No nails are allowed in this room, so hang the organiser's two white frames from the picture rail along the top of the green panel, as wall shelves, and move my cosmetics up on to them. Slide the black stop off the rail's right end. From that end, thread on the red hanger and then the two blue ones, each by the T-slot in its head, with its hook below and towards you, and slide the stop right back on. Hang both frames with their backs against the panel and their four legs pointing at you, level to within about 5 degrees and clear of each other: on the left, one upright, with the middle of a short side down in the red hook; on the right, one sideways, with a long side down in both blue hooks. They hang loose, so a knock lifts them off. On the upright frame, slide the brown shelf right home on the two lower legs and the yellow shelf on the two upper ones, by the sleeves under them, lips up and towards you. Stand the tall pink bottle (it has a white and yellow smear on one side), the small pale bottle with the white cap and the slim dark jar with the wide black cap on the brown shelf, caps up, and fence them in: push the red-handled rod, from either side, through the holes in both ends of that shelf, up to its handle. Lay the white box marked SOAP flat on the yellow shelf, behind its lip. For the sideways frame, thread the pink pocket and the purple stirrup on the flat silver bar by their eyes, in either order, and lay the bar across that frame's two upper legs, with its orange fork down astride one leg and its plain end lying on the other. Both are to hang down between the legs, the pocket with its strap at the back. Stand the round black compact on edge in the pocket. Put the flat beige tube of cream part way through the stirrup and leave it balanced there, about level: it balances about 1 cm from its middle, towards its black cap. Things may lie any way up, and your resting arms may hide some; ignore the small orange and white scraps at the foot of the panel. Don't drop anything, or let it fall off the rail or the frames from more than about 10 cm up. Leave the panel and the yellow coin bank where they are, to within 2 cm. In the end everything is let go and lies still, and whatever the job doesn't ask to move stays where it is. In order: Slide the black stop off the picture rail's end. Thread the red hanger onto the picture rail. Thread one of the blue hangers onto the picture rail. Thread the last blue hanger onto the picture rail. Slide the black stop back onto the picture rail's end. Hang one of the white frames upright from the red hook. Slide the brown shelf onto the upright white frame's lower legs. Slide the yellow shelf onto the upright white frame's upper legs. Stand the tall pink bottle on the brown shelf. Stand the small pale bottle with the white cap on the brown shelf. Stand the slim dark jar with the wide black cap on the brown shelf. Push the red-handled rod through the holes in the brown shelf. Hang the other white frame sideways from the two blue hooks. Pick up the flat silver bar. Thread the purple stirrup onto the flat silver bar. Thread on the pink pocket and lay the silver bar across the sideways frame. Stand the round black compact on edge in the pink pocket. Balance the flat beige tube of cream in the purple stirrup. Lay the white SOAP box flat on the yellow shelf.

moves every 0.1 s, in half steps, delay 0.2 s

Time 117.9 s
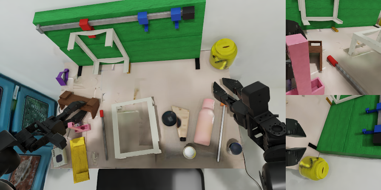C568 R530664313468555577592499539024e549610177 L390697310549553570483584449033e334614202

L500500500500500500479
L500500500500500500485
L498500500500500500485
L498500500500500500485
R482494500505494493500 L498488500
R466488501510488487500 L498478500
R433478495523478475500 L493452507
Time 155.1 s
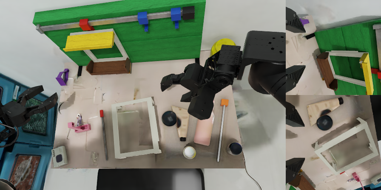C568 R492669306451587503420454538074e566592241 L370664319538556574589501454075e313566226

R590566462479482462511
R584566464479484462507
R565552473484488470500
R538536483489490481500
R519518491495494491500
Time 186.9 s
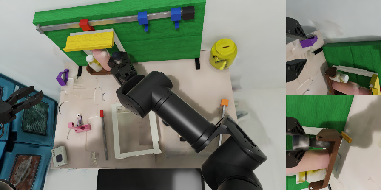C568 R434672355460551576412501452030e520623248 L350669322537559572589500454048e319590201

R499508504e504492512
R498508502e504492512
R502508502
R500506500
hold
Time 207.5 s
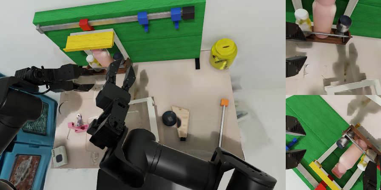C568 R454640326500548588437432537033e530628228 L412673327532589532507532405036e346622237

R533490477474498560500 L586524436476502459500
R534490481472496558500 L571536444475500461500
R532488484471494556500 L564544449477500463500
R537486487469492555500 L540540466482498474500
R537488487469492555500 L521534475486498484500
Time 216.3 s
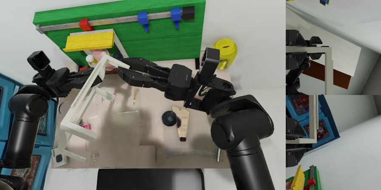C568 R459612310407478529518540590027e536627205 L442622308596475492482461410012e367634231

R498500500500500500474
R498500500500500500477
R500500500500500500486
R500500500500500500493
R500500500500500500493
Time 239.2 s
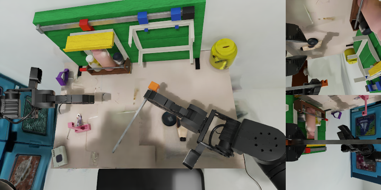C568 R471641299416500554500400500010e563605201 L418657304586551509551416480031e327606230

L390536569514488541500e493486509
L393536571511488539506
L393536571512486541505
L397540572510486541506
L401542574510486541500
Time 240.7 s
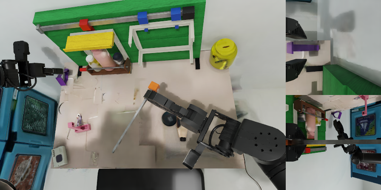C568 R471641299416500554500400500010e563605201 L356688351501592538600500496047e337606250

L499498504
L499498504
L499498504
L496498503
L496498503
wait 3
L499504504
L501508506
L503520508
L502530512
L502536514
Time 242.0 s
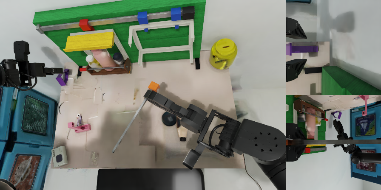C568 R471641299416500554500400500010e563605201 L355689352500592539600501497047e337607251

L502538516
L502532512
L501524508
L501512506
L503506504
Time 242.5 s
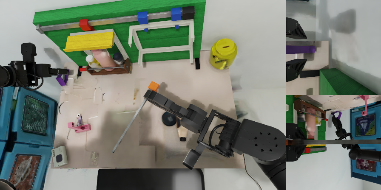C568 R471641299416500554500400500010e563605201 L355697356501592539600501497047e341608255

L503504504500500498483
L504504503500500498483
L502502502500500500460
L504500501500500500464
L502500502500500500476
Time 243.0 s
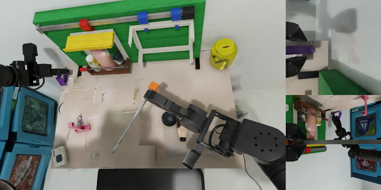C568 R471641299416500554500400500010e563605201 L355699356501592538600500497024e343608256

L502500502500500500483
L502500500500500500483
L502500500500500500483
hold
R496490503503496508491 L502490500
R493480505506492515491 L502480500
R490462513514484530490 L504462485
R484446518522478541490 L508450471
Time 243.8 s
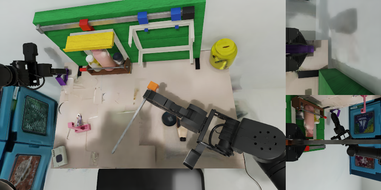C568 R471639299415496552504400499010e562607204 L355698356501592538600500497018e341608255

R483442526522478543491 L519444445507506493490
R481438527522476545491 L528440426512510484490
R485454522517482534491 L530440407519520475490
R489470520511490521491 L540434404526526468490
R495486509505494509491 L537438398526530468490e427408381
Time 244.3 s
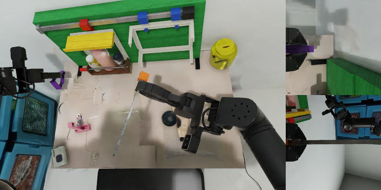C568 R467625302416456530542410486010e552617221 L360684344512589544599491492018e330604240

R497496504 L527470430513520480490e465446432
L520474437512518482490
L520470455512516484490
L525462432513522480490
L541440414522532469490
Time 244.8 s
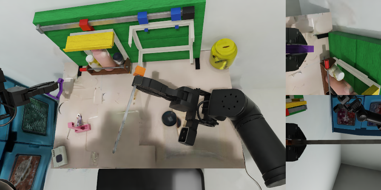C568 R466622303418449525549414485010e548619227 L368671327541573554591472469018e317589217

L539436402524532467490
L540434404524532467490
L544430407524534467490
L546432407524536467490
L548434409524538469490
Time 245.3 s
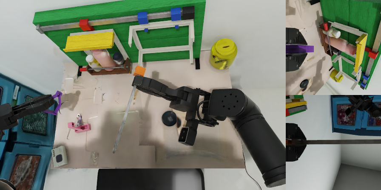C568 R466622303418449525549414485010e548619227 L380654304574545549566459437018e319589198

L548440409524536469490e523528473
L554440410526538466490e524538483
L557440414528540466490
L561442417530542468490
L564446419530542466490
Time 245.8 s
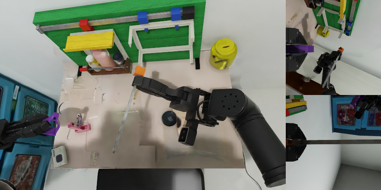C568 R466622303418449525549414485010e548619227 L395634277598506519520466408018e325596191

L568448422532542465490
L573452426532542469490
L586460432527534474490
L594464435523526479490
L604482448514516486490
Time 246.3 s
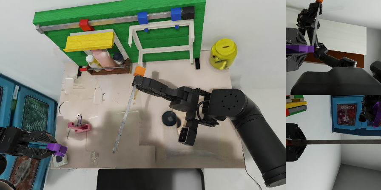C568 R466622303418449525549414485010e548619227 L414622256596479481479492403018e332609195

L610496465507508491490
L606516490501504496490
L598532507
L569532517
L543524516
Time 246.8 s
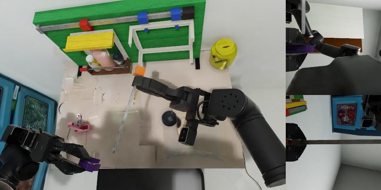C568 R466622303418449525549414485010e548619227 L440624249593475472471501404018e344621197

L520512511
L506504503
hold
hold
hold
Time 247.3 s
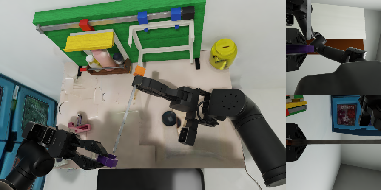C568 R466622303418449525549414485010e548619227 L446627251592475472471500404018e350626200

hold
L503500504
L503500506
L505500509
L508502513502498500490
L508502513
L506500513
L504500516
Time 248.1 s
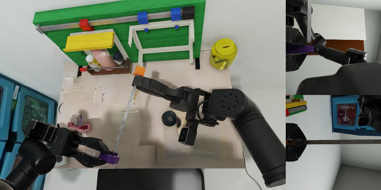C568 R466622303418449525549414485010e548619227 L447628253593475472471501404018e351627202

L504500516
L504500514
L504498512
L504498512
L504498512
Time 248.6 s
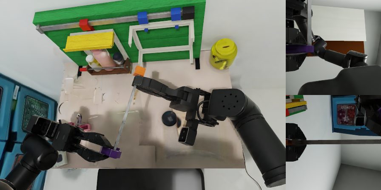C568 R466622303418449525549414485010e548619227 L448628256593475472472502404018e353628204

L503500508
L501500506
hold
hold
hold
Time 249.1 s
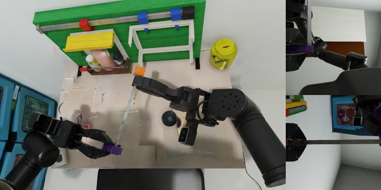C568 R466622303418449525549414485010e548619227 L449628259593475472472502404018e354629206

hold
L501498504
L503500510
L507500521
L510500529
L511498539
L512500545
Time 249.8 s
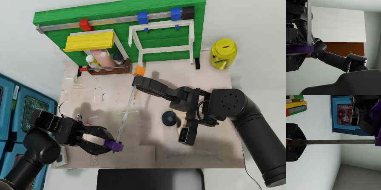C568 R466622303418449525549414485010e548619227 L450628262593475472472501404018e355630208

L515500552
L517498554
L517498554
L515500554
L515500554
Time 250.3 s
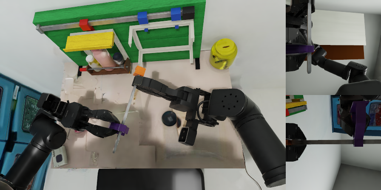C568 R466622303418449525549414485010e548619227 L454628274593475472472501404018e361633218

L516500556
L517500552
L514500547
L510500533e504492542
L508500527e499490536
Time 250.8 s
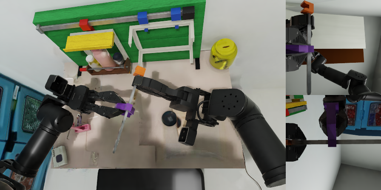C568 R466622303418449525549414485010e548619227 L458627288593474472472501404018e368634231

L507502523
L507500521
L504500518
L504500516
L503500510e492492519
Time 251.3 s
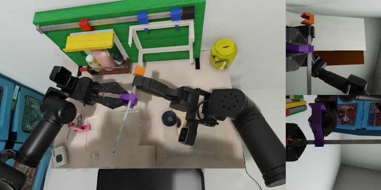C568 R466622303418449525549414485010e548619227 L460628294593474472472501404018e369633237

L503500510e491490519
L504502512
L504500512
L501500508
hold
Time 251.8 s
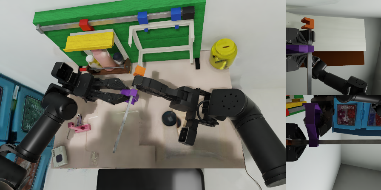C568 R466622303418449525549414485010e548619227 L460628296593475472471501404018e369632241

hold
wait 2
L500498500500500500521
L502500500500500500521
L494502503500500500518
L486504504500500500507
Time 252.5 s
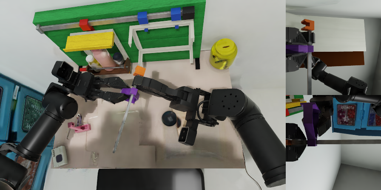C568 R466622303418449525549414485010e548619227 L461628297593475472472501404025e369631241

L471508508498498500505
L459510514e472490504
L451514509490484503509e450494470
L452516500483474506507
L445518483473464508511
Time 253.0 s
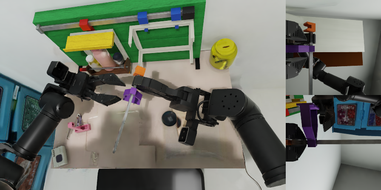C568 R466622303418449525549414485010e548619227 L454629299593474475474500403040e365630239

L444516477467454509508
L437522468465452513511
L434526462466454515508
L430532463468454516511
L430536461468452518508
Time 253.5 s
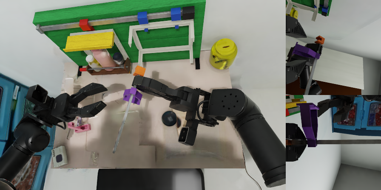C568 R466622303418449525549414485010e548619227 L440633297596481519514473405054e345624213

L426542460466452521512
L424546458467454523509
L424554460467456525512e487418405
L426560462469456526508e504428411
L427570465470454528511
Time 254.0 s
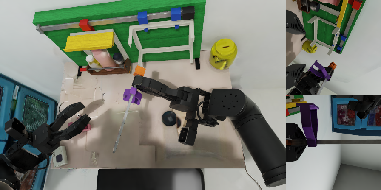C568 R466622303418449525549414485010e548619227 L420645290578511562559456433070e332604186

L430574463470456530508
L435580466470458532511
L439586470470458534508
L448594473472458534511
L454598474474460534508
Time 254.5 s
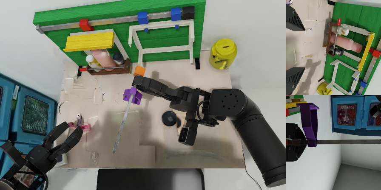C568 R466622303418449525549414485010e548619227 L401665282538548579591466477084e337593169

L465596480476466533507
L472596486478468533500e579570489
L485570494487478524500e570558495
L494548497492486513500
L494524499495492507500
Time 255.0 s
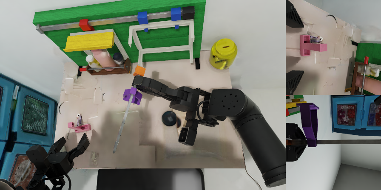C568 R466622303418449525549414485010e548619227 L389691277492570571599497515095e352604164

L500506500
hold
hold
hold
L499504504
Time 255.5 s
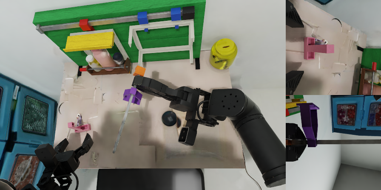C568 R466622303418449525549414485010e548619227 L388694277487571569598500518095e357608164

L497510508
L494524519
L494532527
L492534533
L491536536
L492532531
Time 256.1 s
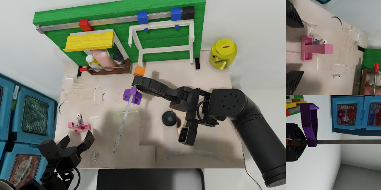C568 R466622303418449525549414485010e548619227 L388699281487571569598500519095e358612167

L493526525
L498518514
L499510506
L500506502500502502484
L500504500500502502484
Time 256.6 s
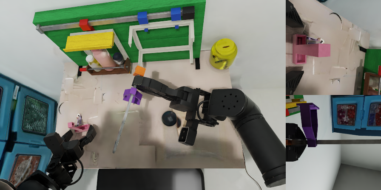C568 R466622303418449525549414485010e548619227 L386705287487571569598500519095e360618173

L500502500500502500460
L498502502500500500460
L498502500500500500460
L498502500500500500460
L498502498500500500460
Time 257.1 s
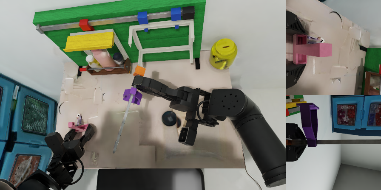C568 R466622303418449525549414485010e548619227 L386705288487571569598500518066e360618173

L498502498500500500460
R498516502497500492490 L498490498
R499530504494500485490 L500480500
R501556506490500469490 L509468495506514497490
R501578508486502455490 L519462489511526494490
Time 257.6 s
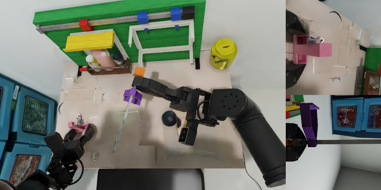C568 R466624304416453526545412486010e549618227 L387704288488571569598500518066e359617173

R503582508485502452491 L531468478515542492490
R501582506486500453490 L545474472519554489490
R501558506490498467490 L544480464519558491490
R501534504493500479490 L547478459517560492490
R501514504499500490490 L551472459515562494490
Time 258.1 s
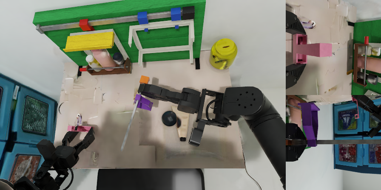C568 R465645306405492530508400498010e554614226 L397695284520560577598491482066e346609173

L553468459516564498490
L557464458514564500490
L559460460512564502490
L565456461511566505490
L569454460509566507490e466488559
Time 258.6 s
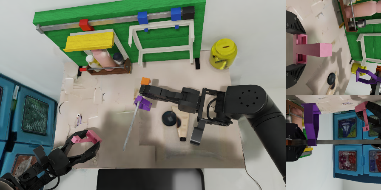C568 R465648306405499530501400500010e555613226 L413686272567549556567494426066e331602186

L573456460508566511490e474494562
L576456462508564513490
L583462460506564517490
L589470460503562520490
L594476465503558522490
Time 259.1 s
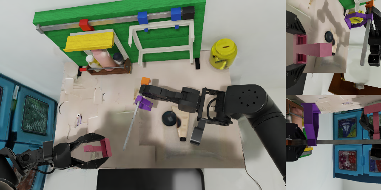C568 R465648306405499530501400500010e555613226 L430677261582555516518502402066e325601200

L596482467503554524490
L577486475500538516490
L557490486499526510490
L524500495501512506490
L508500501
